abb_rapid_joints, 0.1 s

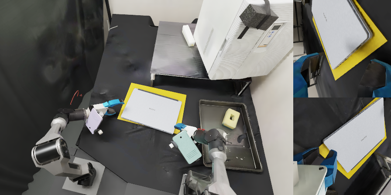R joints -8 62 -30 38 50 -34, 258 -194 61, 42 40 -82, 55 60 58, 32. L joints 27 92 -44 -65 64 -12, 372 154 67, 45 -72 -54, -28 46 -84, 74. Camera -111 -40 969, 53 3 -85, 8 -100 1
T_ROB_R: MoveAbsJ [-8.4,61.8,-30.0,37.7,50.4,-33.5], vmax, fine, tool0;
T_ROB_R: g_MoveTo 32.4;
T_ROB_L: MoveAbsJ [26.7,92.0,-44.1,-65.0,64.2,-11.6], vmax, fine, tool0;
T_ROB_L: g_MoveTo 73.9;

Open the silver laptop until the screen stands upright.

T_ROB_R: MoveAbsJ [-16.7,68.7,-33.1,41.8,57.2,-50.2], vmax, fine, tool0;
T_ROB_R: g_MoveTo 33.0;
T_ROB_L: g_MoveTo 74.7;
